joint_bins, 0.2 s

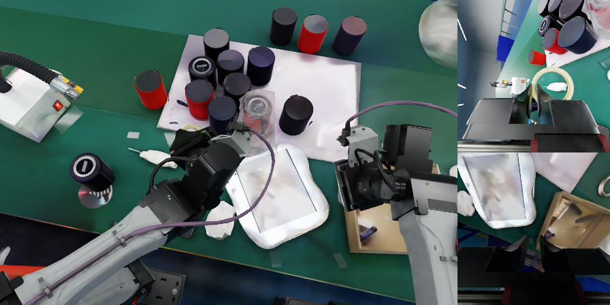R joints 2 76 70 -62 -10 -23, 268 -204 164, 36 19 -91, 46 -89 0, 29. L joints -37 67 45 -10 -52 35, 320 171 211, 89 31 -33, -11 -55 -83, 11. Camera 51 19 797, 39 7 -92, 19 -98 0

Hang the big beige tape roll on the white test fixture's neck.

128 128 128 128 128 128 85 144 119 110 160 137 169 0
